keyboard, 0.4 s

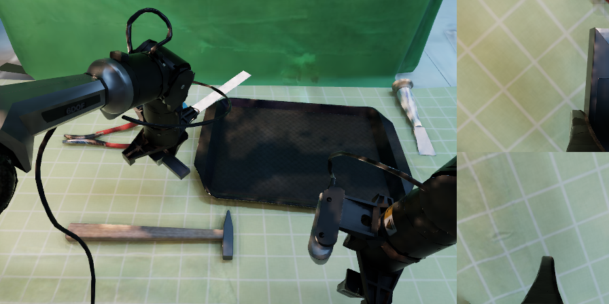R 175 427 172, -12 99 12, 34 -7 94, 60. L -116 450 393, -15 96 22, 69 -5 72, 23. Camera 528, 1 75 66, 100 -2 0

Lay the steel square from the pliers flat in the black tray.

L> d43 w14 e16 j1 x23
